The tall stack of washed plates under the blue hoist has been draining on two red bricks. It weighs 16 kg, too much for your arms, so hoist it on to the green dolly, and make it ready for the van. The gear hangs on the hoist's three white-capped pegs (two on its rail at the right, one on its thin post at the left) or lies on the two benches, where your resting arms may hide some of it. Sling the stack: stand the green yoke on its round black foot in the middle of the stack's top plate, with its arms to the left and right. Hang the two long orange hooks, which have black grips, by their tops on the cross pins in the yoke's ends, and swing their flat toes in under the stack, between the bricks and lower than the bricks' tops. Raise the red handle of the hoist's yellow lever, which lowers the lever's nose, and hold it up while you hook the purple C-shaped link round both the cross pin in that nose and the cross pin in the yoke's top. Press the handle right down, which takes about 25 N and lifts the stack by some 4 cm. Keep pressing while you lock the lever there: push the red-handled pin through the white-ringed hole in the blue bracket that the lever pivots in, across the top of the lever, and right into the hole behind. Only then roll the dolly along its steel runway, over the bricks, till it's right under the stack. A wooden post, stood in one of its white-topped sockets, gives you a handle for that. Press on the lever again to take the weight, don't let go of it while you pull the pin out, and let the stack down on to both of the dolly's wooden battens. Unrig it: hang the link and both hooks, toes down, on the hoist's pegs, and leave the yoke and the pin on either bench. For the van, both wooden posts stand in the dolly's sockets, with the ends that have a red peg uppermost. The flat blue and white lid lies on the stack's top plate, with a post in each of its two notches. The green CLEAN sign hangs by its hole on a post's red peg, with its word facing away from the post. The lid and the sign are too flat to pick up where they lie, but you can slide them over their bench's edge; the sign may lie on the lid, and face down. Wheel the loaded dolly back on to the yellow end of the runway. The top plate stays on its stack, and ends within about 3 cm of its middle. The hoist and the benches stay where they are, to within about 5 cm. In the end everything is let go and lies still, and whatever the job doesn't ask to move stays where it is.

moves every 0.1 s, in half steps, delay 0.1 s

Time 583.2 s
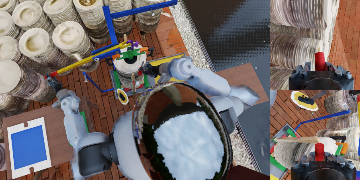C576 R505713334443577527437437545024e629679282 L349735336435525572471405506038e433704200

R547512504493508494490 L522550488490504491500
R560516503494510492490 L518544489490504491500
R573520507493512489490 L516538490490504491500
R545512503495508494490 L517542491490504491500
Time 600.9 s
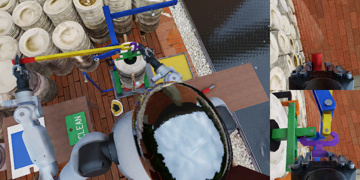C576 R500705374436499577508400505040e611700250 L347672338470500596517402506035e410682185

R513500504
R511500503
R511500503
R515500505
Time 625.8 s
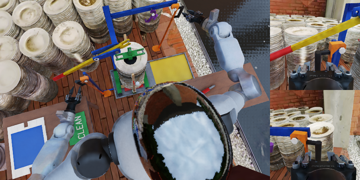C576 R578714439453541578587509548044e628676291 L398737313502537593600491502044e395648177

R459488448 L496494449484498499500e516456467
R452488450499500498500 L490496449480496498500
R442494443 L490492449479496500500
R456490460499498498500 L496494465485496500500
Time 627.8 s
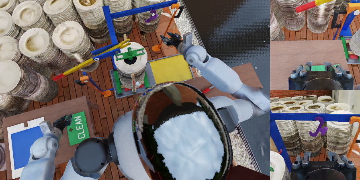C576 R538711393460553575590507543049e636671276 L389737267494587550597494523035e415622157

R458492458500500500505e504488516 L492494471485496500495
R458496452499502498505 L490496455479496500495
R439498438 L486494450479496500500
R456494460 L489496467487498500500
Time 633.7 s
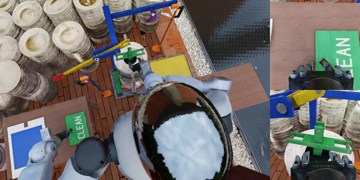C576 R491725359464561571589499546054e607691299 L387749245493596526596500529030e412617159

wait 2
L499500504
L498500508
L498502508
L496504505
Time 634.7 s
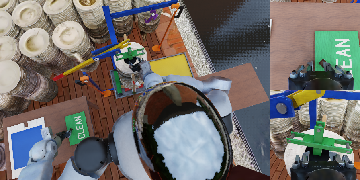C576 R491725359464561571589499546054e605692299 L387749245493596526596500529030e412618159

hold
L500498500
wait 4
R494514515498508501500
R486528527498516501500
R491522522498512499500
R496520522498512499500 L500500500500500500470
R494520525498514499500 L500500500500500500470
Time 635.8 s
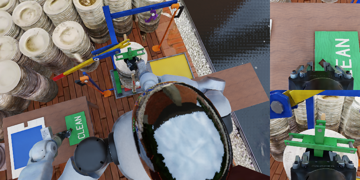C576 R488728362470562572593501538054e600696299 L387749245493596526596500529020e412617159

R491522524500512500500 L500500500500500500480
R497514518500508500500 L500500500500500500488
R502512515501508498500 L500500500500500500488
R500510515501508498500 L500500500500500500488
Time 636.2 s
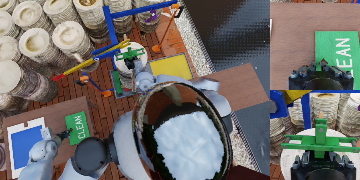C576 R487731365475563574595501531054e594698299 L387749245493596526596500529013e412617159

R497510516500508500500
R500510515500506500500
R502508515501506498500
R502508515502506499500
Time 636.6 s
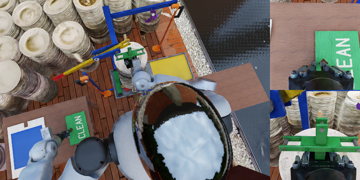C576 R486733367478563574596501528054e591700299 L387749245493596526596500529013e412617159

R498506514502506501500e482516484
R501506511e485516481
R502504507500504500460
R505502506501502498460
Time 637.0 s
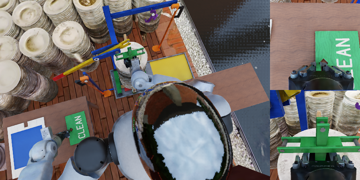C576 R486734369480563575597502525044e589702297 L387749245493596526596500529013e412617159

R503500503500500500460
R503500503500500500473
R503500503500500500473
R504500501501500498473
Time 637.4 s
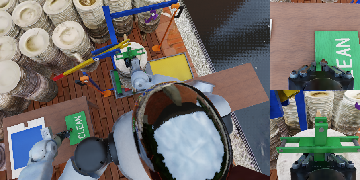C576 R486734369480563575597502525028e589702297 L387749245493596526596500529013e412617159

R504500501
R502500501
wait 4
R506474502 L501494504504508501490
R511448503 L503488509510516503490
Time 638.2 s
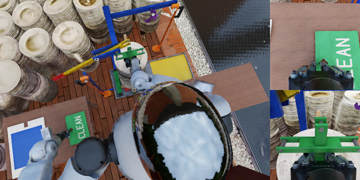C576 R487734368481563575597500525028e590701297 L387749246493596527596499526013e412617159

R530442513 L503490509510522501490
R546446520503500505490 L505496510506524500490e506504495
R535470515 L496500505501514502490e507518492
R535478508 L497498510502512501490
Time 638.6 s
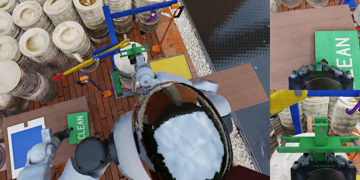C576 R495727371482563575597499523028e596698297 L388747248496595532599500512013e413616159

R548484506501496504490 L503498511502518499490
R559482513 L498498512502518501490e501514498
R552482501 L498500508502516501490e506520493
R555486489 L500498515504516501490
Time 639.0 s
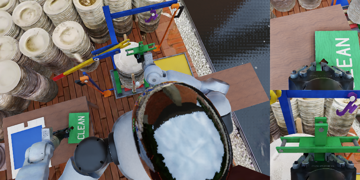C576 R506726372481563575597500525028e608693295 L389747250501594534600499499013e412617159

R564488490 L498498512504516501490
R560488487 L501498511504518501490
R562488481 L500498508502518501490e503520497
R563490479 L502498509502518501490e506526493
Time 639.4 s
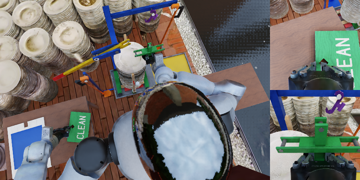C576 R521726370481563575597500525028e621684290 L391746252506593535599499486013e412618159

R535490488 L498498512504508499490
R535490488e540462470 L502500507502510499490
R547490483503498505490e555442464 L504500507502516499490
R568490483 L503500509502518501490e498518501
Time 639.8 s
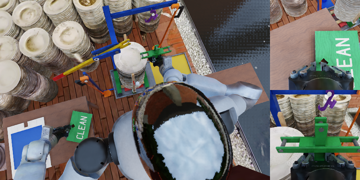C576 R532726366481563575597500525028e632673285 L392746254510592537597499477013e412621159

R537490488 L498500506500510500490e506526493
R535490488 L501498511502510499490
R547490483 L501498511504514499490
R568492483 L503498511502518501490
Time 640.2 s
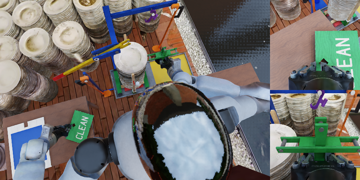C576 R543726363481563575597500525028e641658281 L393745256514592537595499467013e411623159

R535492488 L501500504500512500490
R535494488 L502500507502512501490e500518500
R546492485 L502500507502514501490e501520498
R568494483 L504496514504516499490
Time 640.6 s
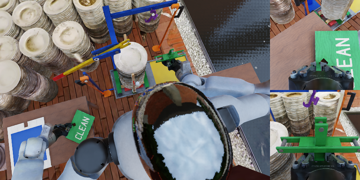C576 R554726361481562576597500525028e646639281 L394745257517592536591499458013e410624160

R536494486 L502498509502510499490
R534498483 L500500508502510499490
R545496482 L502498509502516499490
R566500480 L503498509502518501490
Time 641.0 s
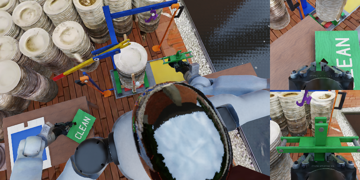C576 R565726358480562576597501525028e645620285 L395745258522590536586499449013e408626161

R541502487e480432525 L500500506502512501490e494510505
R543500488502498501490e478440525 L503500505501512498490e494512505
R550496486 L504498507502514499490
R572502482 L505498510502518499490
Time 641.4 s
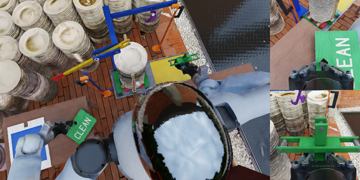C576 R575726354479561576597501526028e641606289 L397744259526590535581499441013e406627163

R543502488 L502500507500512500490
R543500490 L502500509502510501490
R552496486e494468486 L506498508502514499490
R576500483e496466480 L508498509501518498490
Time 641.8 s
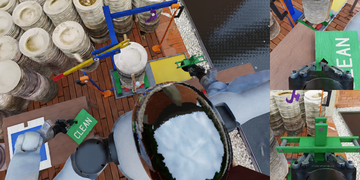C576 R586727351479562575596501527028e638598291 L399744261531589533574499433013e403627165

R548496493 L500500506500512500490
R545494495 L500498506502512501490
R551494490 L505498506502516499490
R575500485e503482470 L507498511502518499490
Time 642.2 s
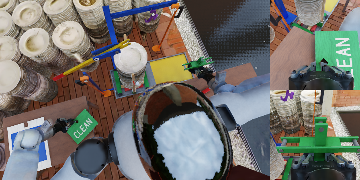C576 R597728348479562576596501526028e638594288 L400743262535588531567499426013e401627168

R548498493e510492461 L500500506500510500490
R547494495 L502498507501512498490
R549494490503496503490 L504498507502516499490
R575498487 L505498512502518499490
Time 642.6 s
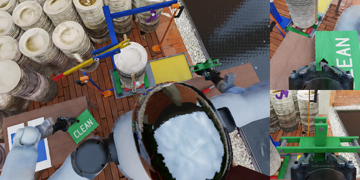C576 R608728344478562575596501527028e639592283 L402743263539588528559499419013e398627171

R552494499 L502498507502510501490
R549492498 L502498507502512501490
R555492491e509500457 L506498508502516499490
R579494488 L507498511501518498490
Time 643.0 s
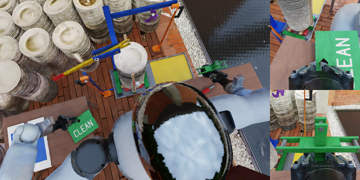C576 R619729341477562575596502528028e640592276 L404743264543587525551500414013e395627173

R553494497 L502500507501510498490
R550494494e507504469 L505498506501512498490
R555496489e510508461 L507498506501516498490
R579498488 L510498509502518499490
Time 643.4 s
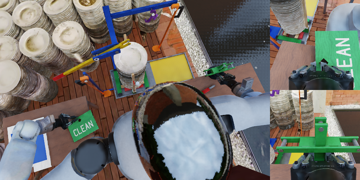C576 R630729338477562575596502528028e642593270 L405742265546586521542499409013e392627177

R576506489 L510498509502520499490
R570518490e517534472 L512498508501524496490
R548516493e515530469 L508498507501518498490
R544520499 L507500506501516498490
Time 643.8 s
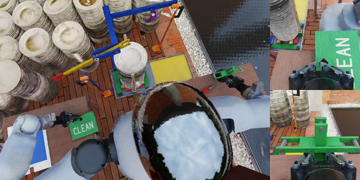C576 R644733335479562575596501527028e644598266 L408742266551585515529500404013e389628182

R536528498 L509498505501520498490
R533528495e514540488 L508498509501518498490
R529520500e510532482 L503500505500508500490
R520518502
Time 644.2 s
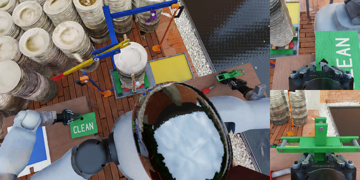C576 R650739333478562575596501527028e646604264 L410741267553584510519500402013e386628186

R516516503
R514510502
R511506503e506518479
R507504504e506518475
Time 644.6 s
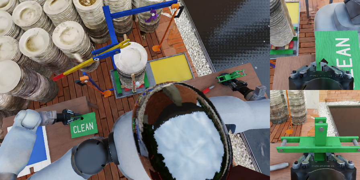C576 R653743333478562575596501527028e648608263 L410742267553584510519500402013e386628186

R505498506
R503500505
R499504504
R498508506e504518474
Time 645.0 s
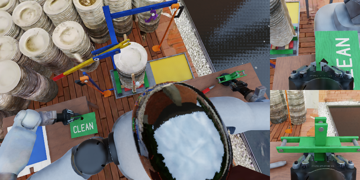C576 R654744332478562575596501527028e648610260 L410742267553584510519500402013e386628186

R498504508e503518461
R500498506
R501498504
hold
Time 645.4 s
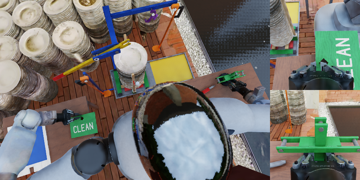C576 R653745333478562576596501527028e648612257 L410742267553584510519500402013e386628187

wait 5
R499498504
R499498504502498501527
R498498501502498501527
R498500499500500500524
R498502499498500499508
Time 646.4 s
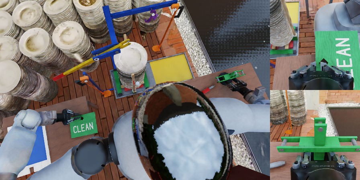C576 R654744334478561576596500527053e648612257 L410742267553584510519500402013e386628187

R496502499
hold
hold
hold
hold
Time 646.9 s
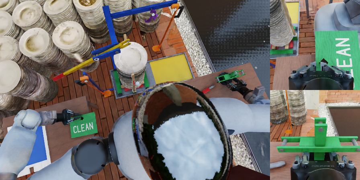C576 R653745334478561576596500528054e648611256 L410742267553584510519500402013e386628187

hold
R509476469
R518452439
R497456432499500502500
R461470449496498505500e481474423
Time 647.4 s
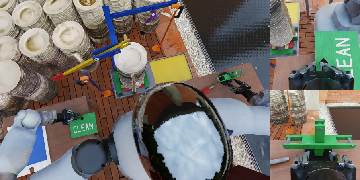C576 R655738324478561576596500528054e647607248 L410742267553584510519500402013e386628187

R449480468496496507500e483486424
R451482477500498506500
R435488479498496506500
R428492470496496507500e481488451
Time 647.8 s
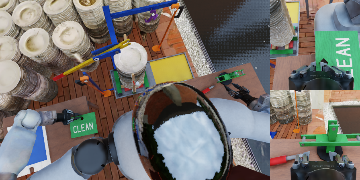C576 R644735318473562574595505531054e643603237 L410742267553584510519500402013e386628187

R450494479496498505500e482502440
R452494488498498506500
R436496483496496507500
R426496476493494508500e485494466
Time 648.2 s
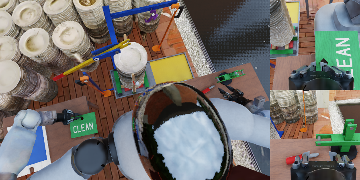C576 R633734314469563571594509533054e641602230 L410742267553584510519500402013e386628187

R451498481496496507500e485504458
R451496490498498508500
R438502486496496507500
R423502479493494508500
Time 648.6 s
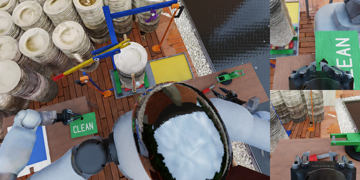C576 R621733310464564568592515536054e639601225 L410742267553584510519500402013e386628187

R449502483494498507500e492498485
R448502485494498507495e494502486
R438504486493496508495
R421504485493494510500
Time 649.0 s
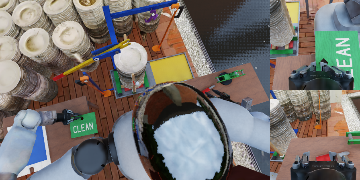C576 R610734307459565564591521537050e638601224 L410742267553584510519500402013e386628187

R445506488494494507500
R445506488493494508500
R437510487493494510500
R423510485492494512500
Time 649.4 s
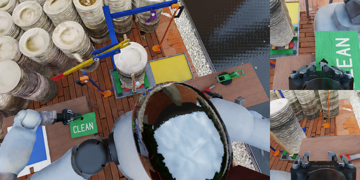C576 R598735305453565560588527540050e639601227 L410742267553584510519500402013e386628187

R447506490494496507500
R445506494493494508500
R435510493493492510500
R423512494492492512500
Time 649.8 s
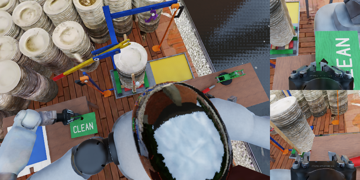C576 R586736304446564555584534542050e641603231 L410742267553584510519500402013e386628187

R448508493493496508500e516514536
R445508494493494508500e517516543
R435514493491492510500
R423514494490490512500
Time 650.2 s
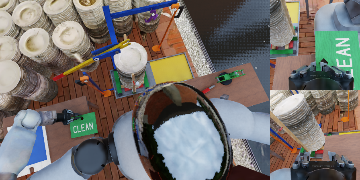C576 R573739303440564549580542544050e645607238 L410742267553584510519500402013e386628187

R449510495493494508500
R449510495493494508495
R439516494491492510495
R424516496491490510500e515538588
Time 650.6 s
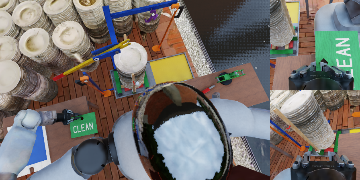C576 R562741302433562542574549545046e648613248 L410742267553584510519500402013e386628187

R449512495494492507500e509524567
R447510490491492508500
R440518492489492507500
R426518495491488508500
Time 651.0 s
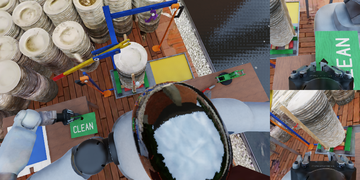C576 R550744301428560535569555546045e649620262 L410742267553584510519500402013e386628187

R451512496494490507500
R454514495493490504500
R443520494491490503500
R427518493492486506500
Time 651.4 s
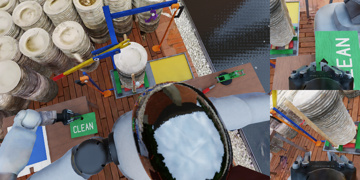C576 R537746301423559526563561548045e647626280 L410742267553584510519500402013e386628187

R455516491494490505500
R457518489493490502500e475530557
R445520490491490502500e470536560
R428518491491488503500
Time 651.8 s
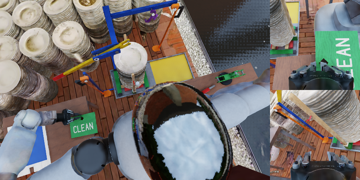C576 R526749299420558518558565549045e640633298 L410742267553584510519500402013e386628187

R455514491493492502500
R457514491494490500495
R445520490492490500495
R428516491493488502500
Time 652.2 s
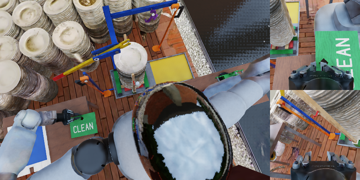C576 R514752297418557509553569549041e633639309 L410742267553584510519500402013e386628187

R455514491494492500500e473530527
R455510489494492500500e475530520
R444512485492492500500
R428508483491490502500
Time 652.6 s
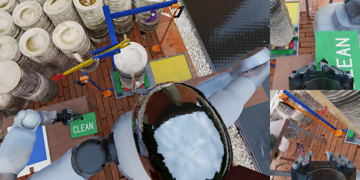C576 R503754294418557501550572549040e626646316 L410742267553584510519500402013e386628187

R453508490494494500500
R453504488494496500500
R443504481490496499500
R428498476489494501500e459540519
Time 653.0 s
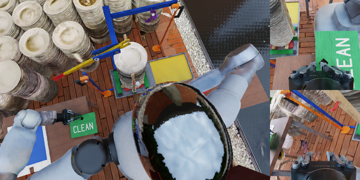C576 R491754291417556494548575546040e618652322 L410742267553584510519500402013e386628187

R454502486494496500500e477530506
R456496487491498502494
R445494481487498500494
R430486477485498502495
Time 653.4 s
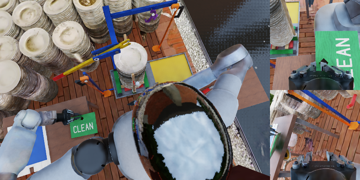C576 R480753288417555489546578542036e611657325 L410742267553584510519500402013e386628187

R455492484489498501500
R456488485489498503500e479524502
R447482482487500502500e475530501
R432474477484500504500
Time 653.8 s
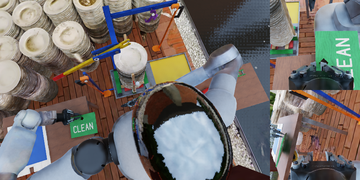C576 R469749284416552483545583535034e604662328 L410742267553584510519500402013e386628187

R455484484489498503500
R458484485488496505500
R449480481484496506500
R436470477483496507500
